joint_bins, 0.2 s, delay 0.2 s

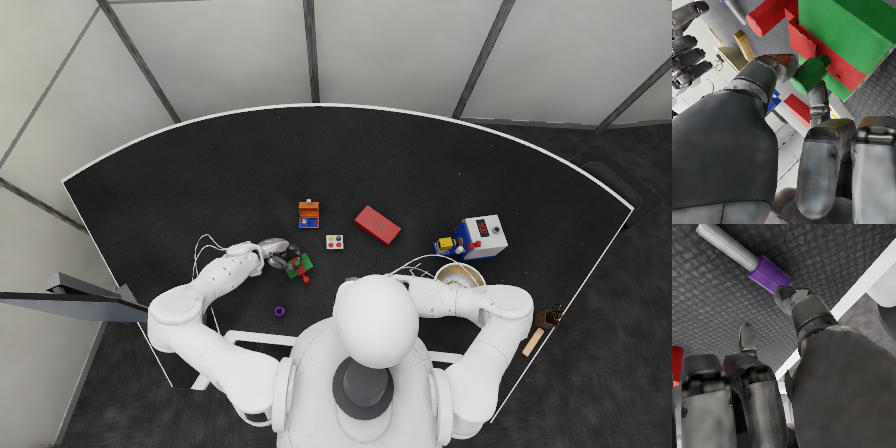R joints 76 -39 -16 112 -129 13 4, 261 27 57, -2 8 -100, -40 -92 -6, 35, tips -53 -75 197, -50 -118 197, -28 -79 95, -8 -80 88, 11 -86 81. L joints 80 -62 -24 79 -67 0 24, 398 214 56, -33 -65 -69, 94 -17 -29, 17, tips -46 86 188, -46 113 190, -26 85 90, -5 87 85, 13 92 75. Camera 33 53 1293, 40 2 -92, 6 -100 0

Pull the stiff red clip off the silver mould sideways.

136 169 133 98 120 141 139 96 128 128 128 128 128 128 128 128 128 128 128 128 128 128 128 128 128 128 128 128 128 128 13 128 128 128 128 128 128 128 128 128 128 128 128 128 128 128
